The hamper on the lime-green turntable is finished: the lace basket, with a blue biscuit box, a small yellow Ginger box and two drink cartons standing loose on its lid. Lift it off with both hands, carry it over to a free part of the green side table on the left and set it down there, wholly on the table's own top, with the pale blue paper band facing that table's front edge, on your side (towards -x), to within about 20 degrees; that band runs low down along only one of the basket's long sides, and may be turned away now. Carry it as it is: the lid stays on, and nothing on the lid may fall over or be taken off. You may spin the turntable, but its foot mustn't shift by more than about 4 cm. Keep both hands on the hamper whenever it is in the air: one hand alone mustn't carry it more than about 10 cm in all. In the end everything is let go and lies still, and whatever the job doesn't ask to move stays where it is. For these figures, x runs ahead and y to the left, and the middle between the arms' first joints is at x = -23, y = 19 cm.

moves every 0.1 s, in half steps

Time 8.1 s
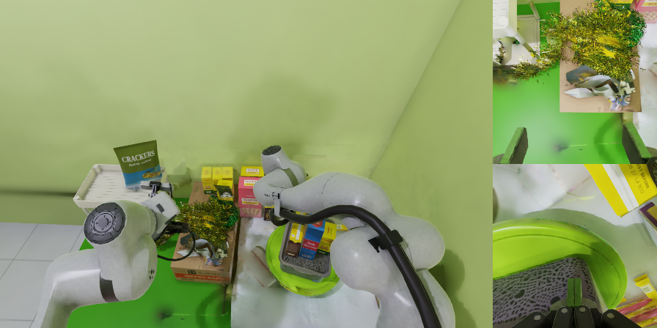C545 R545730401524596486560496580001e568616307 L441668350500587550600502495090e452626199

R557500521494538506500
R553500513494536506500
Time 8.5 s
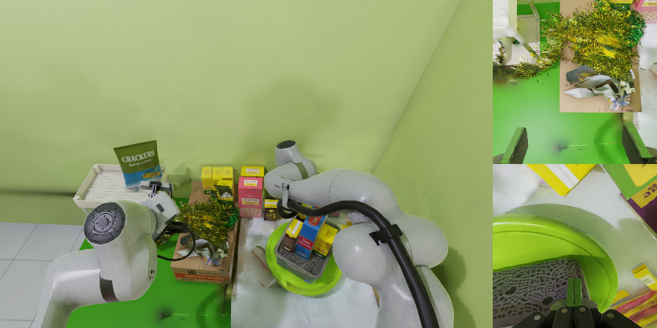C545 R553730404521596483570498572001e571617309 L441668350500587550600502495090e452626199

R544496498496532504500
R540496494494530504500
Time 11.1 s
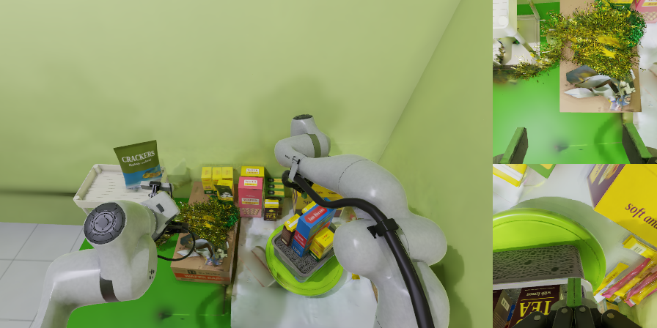C545 R561711412513596476585501553001e573620313 L441668350500587550600502495090e452626199

hold
hold
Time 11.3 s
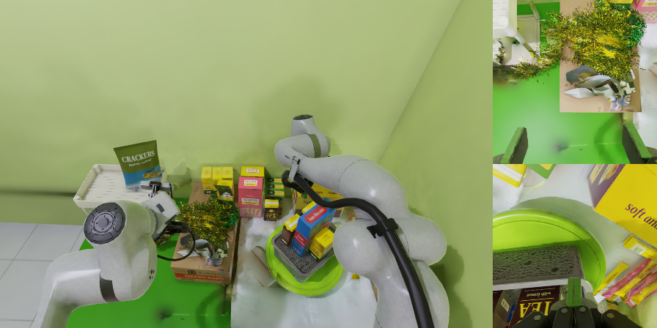C545 R561711412513596476585501553001e573620313 L441668350500587550600502495090e452626199

hold
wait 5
R506496496502498502540 L516506499498496496460
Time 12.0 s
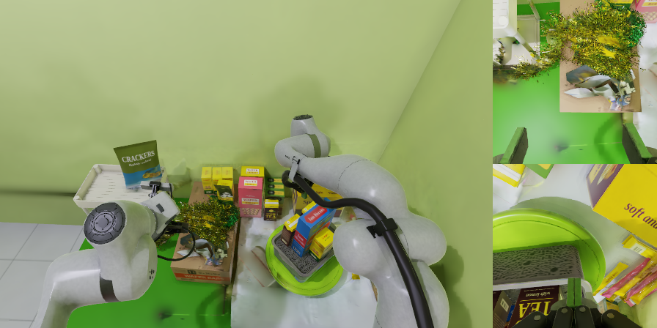C545 R561711412514596476585501553002e573620313 L441669350500587550600502496089e452626199

R512492493502498506540 L534510500496494494460
R518488491501498510540 L562518499493488488460
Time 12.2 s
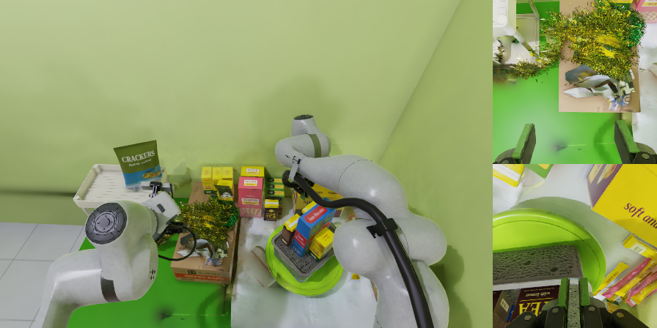C545 R561711412513596476585502552018e573620313 L442669350500587549600501497073e452626199

R525482487501496512535 L588524499489482483470
R527482487501496510525 L584524498489484483479
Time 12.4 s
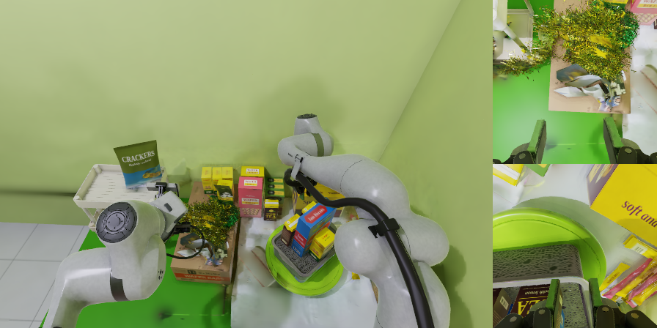C545 R562711412510596476586504552038e574620313 L448671350501588548600498501054e453626200

R529480483501494512516 L590526497487484483489
R529480477501494514506 L594528497485482481500
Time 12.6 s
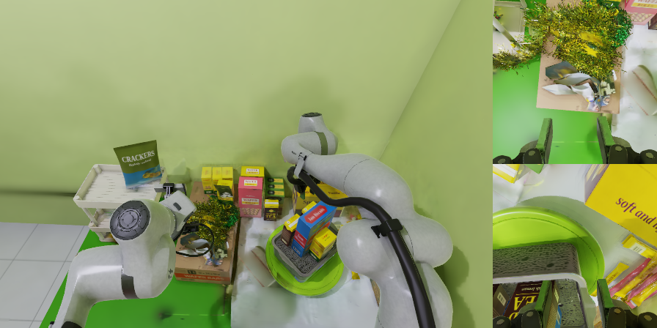C545 R564710412509597476586505552049e574620312 L452672350502589546600496504047e453625200

R531480474501494514500 L600530495483480479500
R538476470501494516500 L606530496483480479500
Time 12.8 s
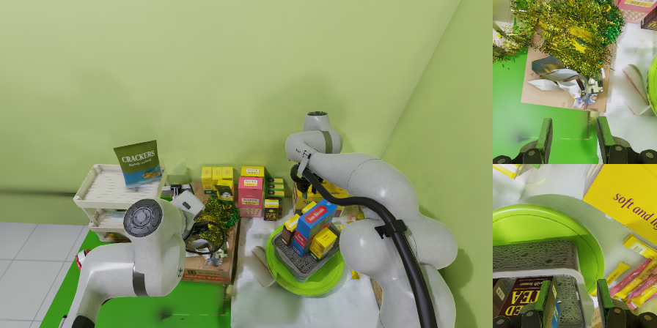C545 R566708412505597476585509552049e576619311 L460675350505590543599490510047e453623202

R542474468503494518500 L608530496483478479500
R542474466503492518500 L608526498483478477500
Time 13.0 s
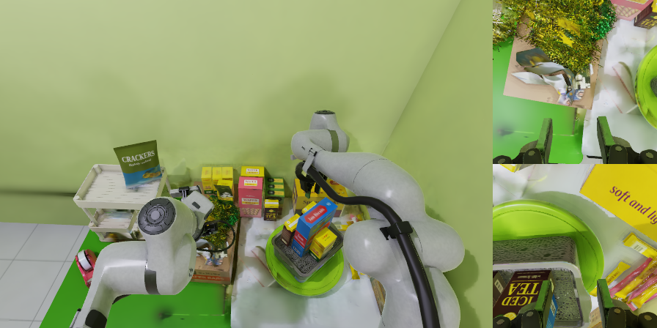C545 R569706411501597476585513552049e578617310 L467678349507591540598486515047e453622203

R544474464503492518500 L610524500483478477500
R542474464503492518500 L610522502483478477500
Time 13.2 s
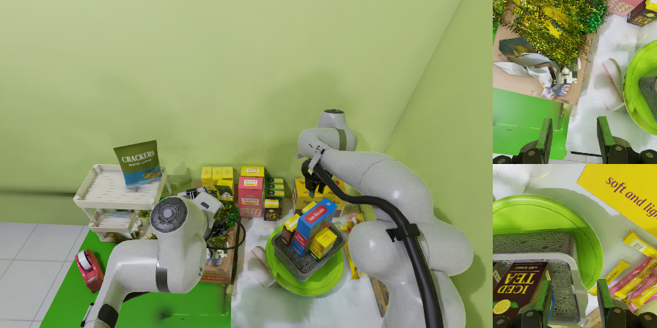C545 R572705410496597476584516553049e579616308 L474680349510592538596482521047e453620205

R542474464503494520500 L610522502485480479500
R542474464503494520500 L612522504485480479500
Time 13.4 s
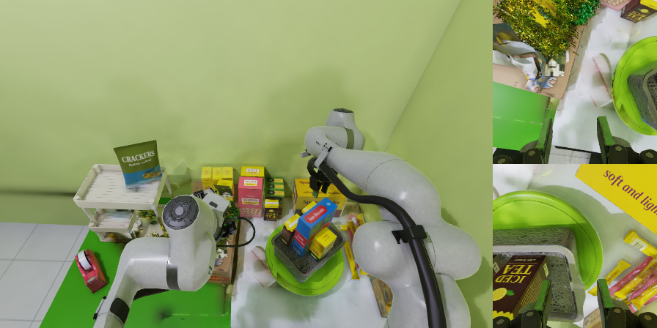C545 R575703409492597477583520553049e581615306 L481682348512593535594478526047e453618207

R542474462501494520500 L612522506485478479500
R542474462501492518500 L612522508485478477500
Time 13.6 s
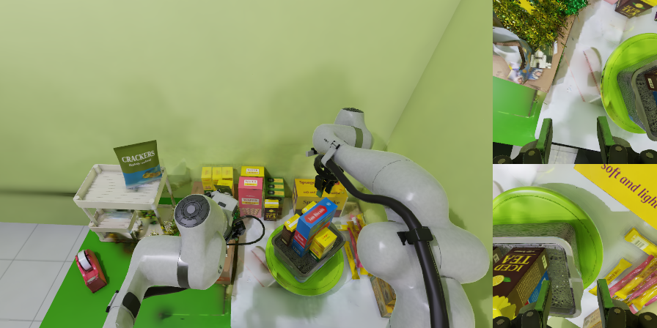C545 R578701408487596477581524553049e583614305 L488684348515594532591475532047e453616210

R540474464501492518500 L612524508487478477500
R538476464503492518500 L614524508487478477500
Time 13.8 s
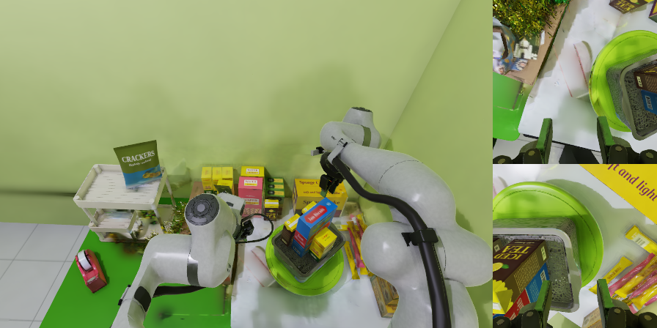C545 R581699406483596476580527554049e584614304 L495686348518594530588472537047e453614213

R536476466503494518500 L614524508487478479500
R532478468503494516500 L610522508487480479500
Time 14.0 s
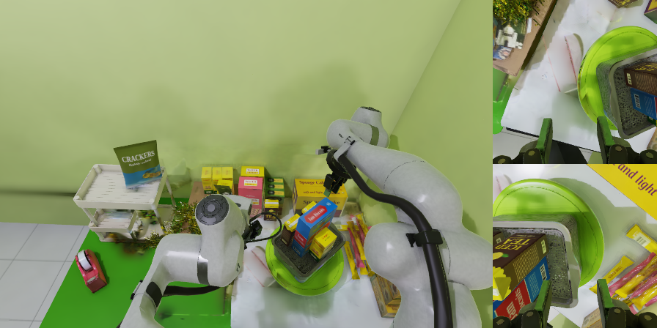C545 R583697405479595477578531554049e585613303 L502688347520594528585469543047e454612216

R528482469501494514500 L600518507487482481500
R522486471501494510500 L588516509489484481500
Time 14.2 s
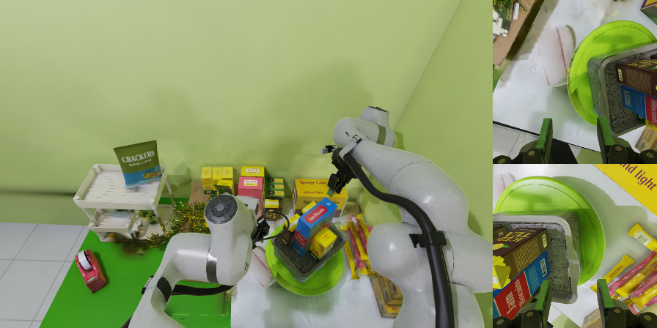C545 R585696404476594477577533554049e586613302 L508690347523594526582467547047e455610219

R517488475502494508500 L576512508491486483500
R511490479502494506500 L562508507495488488500
